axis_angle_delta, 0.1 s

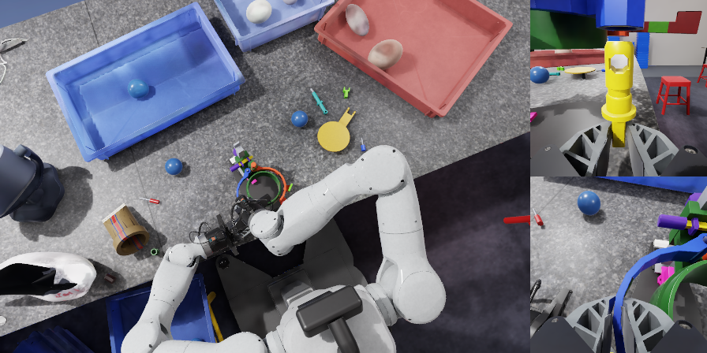R 388 68 161, 59 19 -79, 30 -95 0, 8. L 332 63 56, 4 -99 -14, -100 -4 -2, 11. Camera 191 77 1257, 22 -10 -97, -41 -91 0

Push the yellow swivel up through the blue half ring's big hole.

right position: 0.0 0.0 0.0; rotation: 0.27 -0.93 0.24 0.1; gripper: 0.0
left position: -0.1 -0.1 0.2; rotation: 0.92 -0.14 -0.36 0.2; gripper: 0.0
